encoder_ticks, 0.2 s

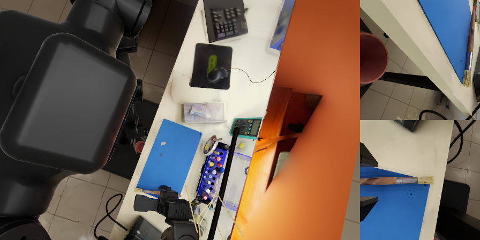R joints -38 -46 75 -95 34 -51 81, 216 -187 66, -33 -6 -94, -18 98 0, 42. L joints 23 17 -55 -59 -10 -27 11, 52 -43 -85, 49 -71 -51, -82 -57 0, 53. Camera 237 -18 952, -6 16 -99, 94 33 0
1613,1524,2904,962,2430,1468,2972,42,2307,2245,1424,1371,1930,1739,2177,53

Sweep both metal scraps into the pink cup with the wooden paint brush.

1610,1533,2908,973,2437,1458,2969,42,2305,2244,1424,1366,1932,1742,2174,38
